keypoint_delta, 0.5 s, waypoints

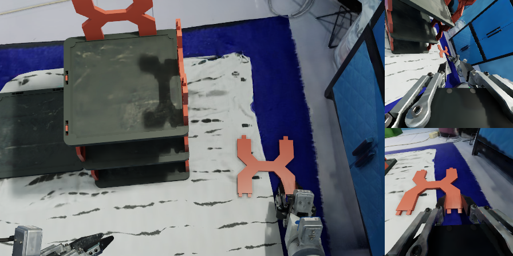R 243 1175 314, 1 57 82, 100 2 -2, 35. L -152 824 125, 70 48 53, 67 -69 -25, 31. Camera 1188, 0 93 37, 100 0 0

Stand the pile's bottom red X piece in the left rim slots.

R498449485523483509452482513 L500500500503497499497503502
